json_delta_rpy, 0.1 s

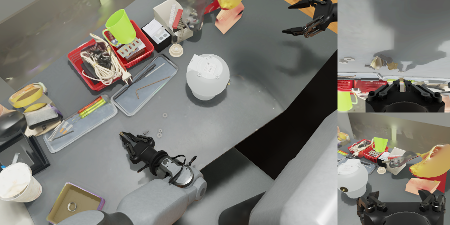R 308 -451 220, 76 30 -58, 39 -92 3, 89. L 479 105 26, 91 -1 -41, 0 100 -1, 11. Camera 169 229 973, 25 -27 -93, -74 -67 0

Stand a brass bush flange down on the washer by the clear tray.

{"left": {"position": {"x": 0.7, "y": -3.5, "z": 0.8}, "rotation": {"roll": 0.0, "pitch": -0.1, "yaw": -0.4}, "grip": 0.00}}
